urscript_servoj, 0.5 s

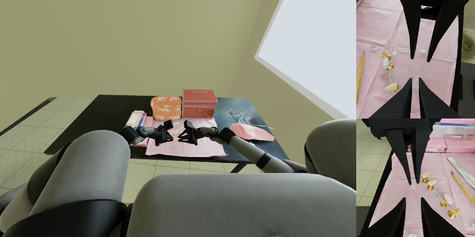R joints -4 37 -34 -110 4 8 -54, 427 49 61, 0 89 -45, 100 0 0, 21. L joints 6 60 -16 -128 10 21 -51, 426 100 59, 15 -72 -67, -98 -20 0, 9. Torso joints 590. Base. Camera 64 59 600, 70 0 -72, 0 -100 0
servoj([-0.0684, 0.6404, -0.6000, -1.9142, 0.0650, 0.1475, -0.9375]) # right
rq_move(195) # right
servoj([0.1080, 1.0428, -0.2870, -2.2346, 0.1741, 0.3667, -0.8880]) # left
rq_move(228) # left
set_torso([0.590])
set_base([0.000, 0.000, 0.0000])

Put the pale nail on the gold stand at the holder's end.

servoj([-0.0686, 0.6339, -0.6022, -1.9092, 0.0588, 0.1482, -0.9361]) # right
rq_move(193) # right
servoj([0.1079, 1.0428, -0.2887, -2.2378, 0.1741, 0.3634, -0.8880]) # left
rq_move(244) # left
set_base([0.000, 0.000, 0.0004])
